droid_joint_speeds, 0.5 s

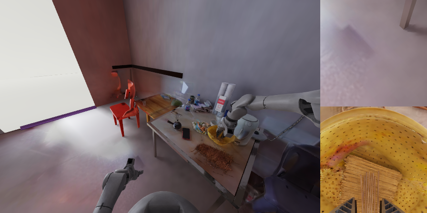R joints 48 -56 -130 -63 -38 42 29, 586 -483 49, 23 -10 -97, 40 92 0, 24. L joints 68 1 0 -103 1 55 -1, 430 234 -187, 50 1 -87, -2 -100 -2, 119. Base. Camera 40 25 661, 87 0 -50, 0 -100 0

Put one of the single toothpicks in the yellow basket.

[0.31, -0.16, 0.01, -0.27, 0.13, 0.12, 0.33, 0.88, 0.00, 0.00, 0.00, 0.00, 0.00, 0.00, 0.00, 0.01, 0.000, 0.000, 0.000]
